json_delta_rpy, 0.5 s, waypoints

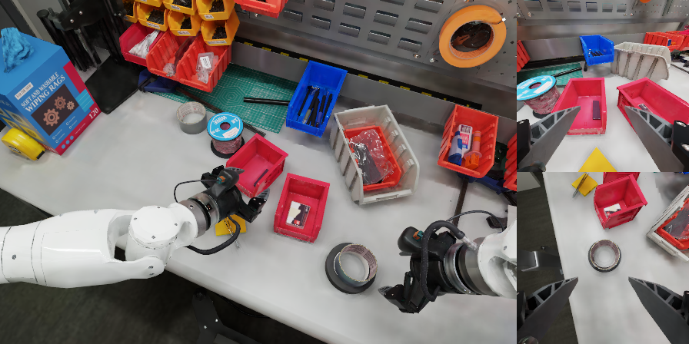R 419 -229 151, 11 30 -95, 94 -34 1, 82. L 540 97 99, 80 -34 -49, -39 -92 -1, 71. Camera 193 -34 772, 48 16 -86, 32 -95 0

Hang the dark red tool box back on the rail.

{"right": {"grip": 1.00}, "left": {"position": {"x": 2.8, "y": 1.4, "z": -9.2}, "rotation": {"roll": -0.5, "pitch": 0.1, "yaw": 1.1}, "grip": 0.37}}
